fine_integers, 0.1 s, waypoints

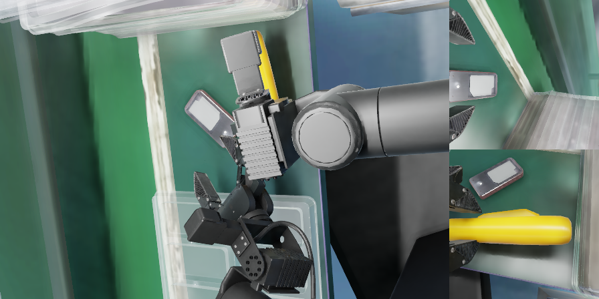R 279 58 74, 14 34 -93, -16 -92 -36, 37. L 252 189 79, 77 40 -50, 46 -89 0, 82. Camera 246 -296 898, 1 49 -87, -40 -80 -45
27877,5832,7352,-27661,2539,-1516,3670,25151,18867,7917,-24559,-6040,-14248,8217

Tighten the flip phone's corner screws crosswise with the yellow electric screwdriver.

28423,5921,9678,-26661,174,-3586,1554,25242,18759,7944,-24578,-5919,-14312,8188
